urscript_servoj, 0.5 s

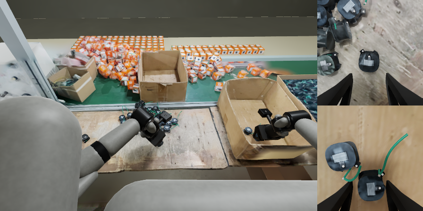R joints -13 45 -13 -73 33 48 -16, 496 -436 36, 34 2 -94, 7 -100 0, 44. L joints -10 28 -39 -107 13 68 -12, 462 69 61, 24 -24 -94, -71 -71 0, 43. Torso joints 693. Base. Camera 63 61 696, 70 0 -72, 0 -100 0
servoj([-0.2189, 0.7906, -0.2231, -1.2693, 0.5738, 0.8306, -0.2860]) # right
rq_move(130) # right
servoj([-0.1702, 0.4968, -0.6732, -1.8624, 0.2184, 1.1873, -0.2071]) # left
rq_move(132) # left
set_torso([0.693])
set_base([0.000, 0.000, 0.0000])

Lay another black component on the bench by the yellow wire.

servoj([-0.1458, 0.9487, -0.1760, -1.5380, 0.7811, 0.9405, -0.1725]) # right
rq_move(129) # right
rq_move(128) # left
set_base([0.000, 0.000, 0.0002])
